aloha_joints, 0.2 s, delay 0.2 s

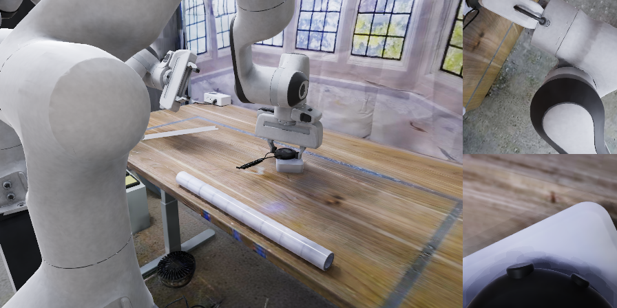R joints 3 44 10 -101 -10 142 50, 636 -101 43, -3 1 -100, 25 -97 -2, 66. L joints 76 51 -64 -127 -45 114 62, 505 180 228, 0 -100 0, 47 0 88, 78. Camera -106 -632 418, 64 66 -39, 72 -69 0
[1.333, 0.892, -1.125, -2.209, -0.793, 1.995, 1.080, 1.00, 0.057, 0.765, 0.182, -1.756, -0.174, 2.482, 0.864, 0.85]

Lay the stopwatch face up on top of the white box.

[1.333, 0.892, -1.125, -2.209, -0.793, 1.995, 1.080, 1.00, 0.059, 0.694, 0.176, -1.802, -0.173, 2.474, 0.898, 1.00]
